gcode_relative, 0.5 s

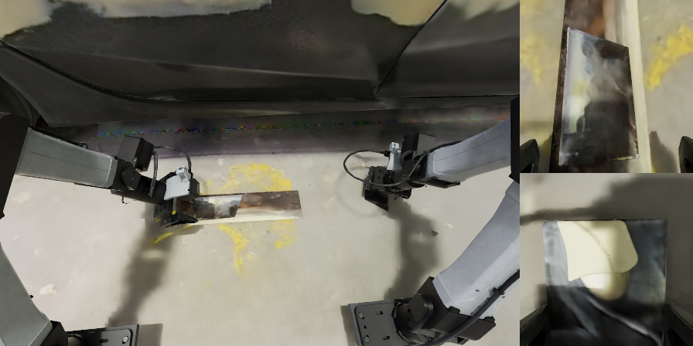R 345 -423 15, 32 -11 -94, -33 -94 0, 72. L 302 127 59, -2 -68 -73, -100 -1 4, 89. Camera 57 2 670, 47 -8 -88, -8 -100 5

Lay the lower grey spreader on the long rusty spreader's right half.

T1 G91 G1 X-3.3 Y0.9 Z16.1 A0.2 B0.8 C0.0 S66.3
T2 G91 G1 X0.6 Y-0.1 Z0.5 A-0.2 B-0.6 C-0.2 S89.6
